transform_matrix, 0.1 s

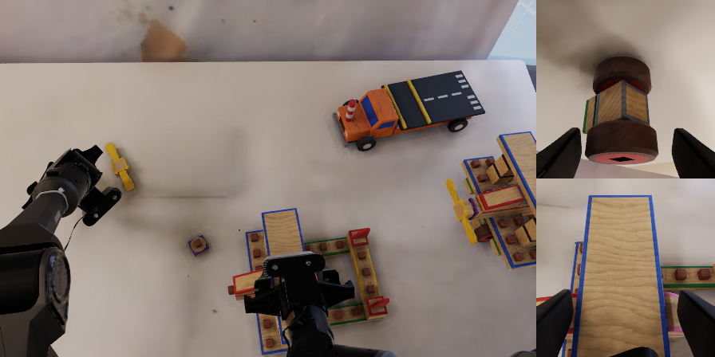R 235 7 116, 74 9 -67, 13 -99 0, 77. L 431 446 73, 39 49 -78, -77 63 1, 66. Camera 10 47 845, 48 0 -88, -1 -100 0
right matrix: 0.663 0.128 0.737 0.235 0.089 -0.992 0.093 0.007 0.743 0.004 -0.669 0.116; gripper: 0.077
left matrix: -0.501 -0.774 0.387 0.431 -0.599 0.632 0.491 0.446 -0.625 0.014 -0.781 0.073; gripper: 0.066

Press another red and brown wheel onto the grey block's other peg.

right matrix: 0.663 0.139 0.735 0.238 0.090 -0.990 0.106 0.011 0.743 -0.004 -0.670 0.112; gripper: 0.079
left matrix: -0.488 -0.775 0.402 0.438 -0.593 0.632 0.499 0.450 -0.640 0.006 -0.768 0.075; gripper: 0.067
